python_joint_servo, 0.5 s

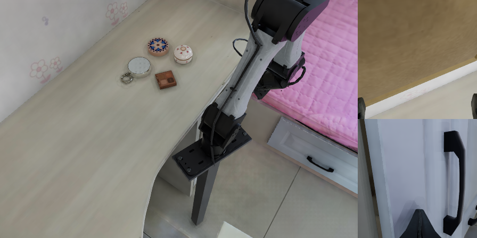R joints -79 118 42 -7 -41 -1, 163 -570 160, 66 3 -75, -73 -24 -64, 0. L joints -23 53 66 -48 -20 -12, 278 250 545, 85 0 -53, -1 -100 -1, 98. Camera -240 -36 946, 44 -30 -85, -56 -83 0
right.servo_j([-1.376, 2.052, 0.732, -0.119, -0.709, -0.016])
right.gripper.move(0.000)
left.servo_j([-0.408, 0.928, 1.160, -0.831, -0.344, -0.212])
left.gripper.move(0.098)

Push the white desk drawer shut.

right.servo_j([-1.369, 2.031, 0.722, -0.128, -0.740, -0.016])
